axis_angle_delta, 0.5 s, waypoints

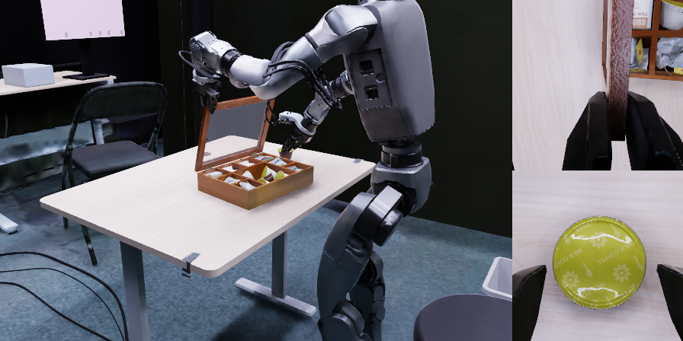R 352 -189 34, 55 9 -83, 11 -99 -3, 67. L 354 167 228, 23 -33 -91, -96 9 -28, 10. Camera -450 1014 470, 58 -75 -33, -79 -61 0

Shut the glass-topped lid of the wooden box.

right position: -1.2 1.0 5.6; rotation: -0.06 -0.31 0.95 8.3; gripper: 6.7
left gripper: 0.0
